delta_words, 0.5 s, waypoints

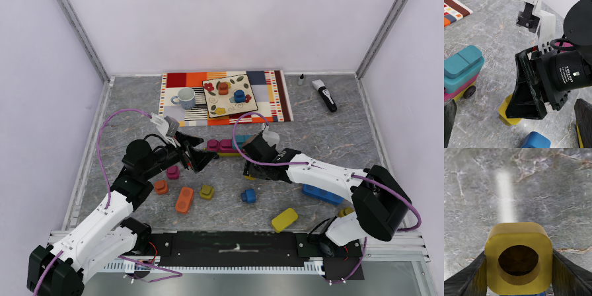R 80 883 404, -17 83 53, 96 27 -11, 41. L -69 699 401, 83 1 56, 52 -40 -75, 83. Camera 951, -3 87 49, 100 3 0

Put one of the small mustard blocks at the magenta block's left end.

R left 70 up 156 away 20 tipnear 21 cw 3 tipleft 52 close 17 L right 30 up 51 tipaway 5 cw 2 tipright 12 close 1
